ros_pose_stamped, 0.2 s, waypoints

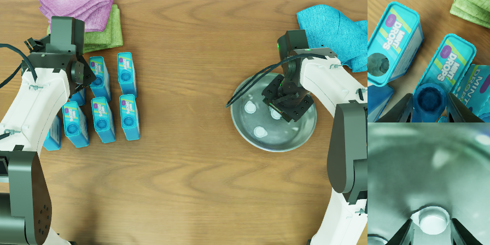R 371 -216 22, -1 0 -100, -68 -73 1, 31. L 402 280 114, 35 26 -90, 59 -81 -1, 30. Camera 28 38 915, 33 -2 -94, 0 -100 2
right_pose: {position: {x: 0.3707, y: -0.2160, z: 0.0225}, orientation: {x: 0.930, y: -0.368, z: -0.004, w: 0.002}}
right_gripper: {position: 0.0314}
left_pose: {position: {x: 0.4022, y: 0.2797, z: 0.1139}, orientation: {x: -0.927, y: -0.302, z: -0.211, w: 0.072}}
left_gripper: {position: 0.0295}

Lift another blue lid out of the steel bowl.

right_pose: {position: {x: 0.3694, y: -0.2167, z: 0.0195}, orientation: {x: 0.928, y: -0.372, z: -0.007, w: 0.003}}
right_gripper: {position: 0.0251}
left_pose: {position: {x: 0.4017, y: 0.2777, z: 0.1063}, orientation: {x: -0.929, y: -0.302, z: -0.202, w: 0.070}}
left_gripper: {position: 0.0184}
